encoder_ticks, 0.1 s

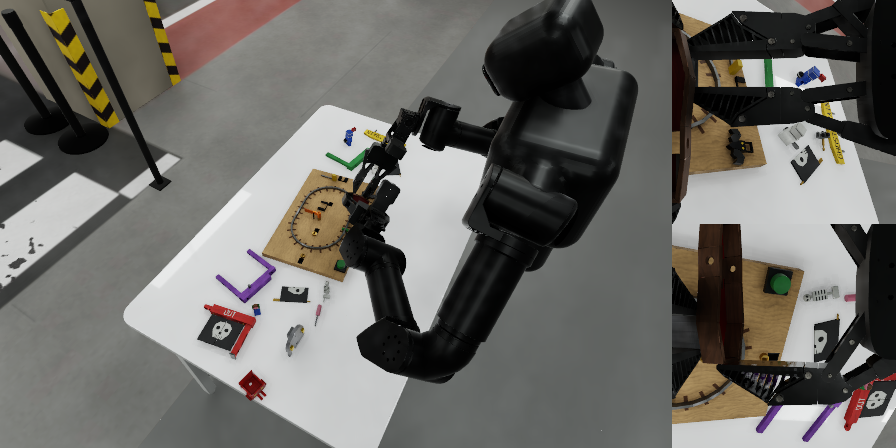R joints -7 -23 26 -121 44 19 77, 401 -5 205, 22 60 -77, 89 20 42, 22. L joints -10 53 -47 -121 3 16 -20, 375 0 191, 40 -78 -49, -89 -20 -41, 96. Camera 49 745 1082, 31 -55 -78, -87 -50 0
1967,1786,2338,670,2554,2260,2923,22,1930,2648,1508,673,2085,2228,1825,96

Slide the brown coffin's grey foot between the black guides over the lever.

1967,1787,2338,670,2555,2260,2923,0,1930,2649,1508,681,2085,2213,1824,100
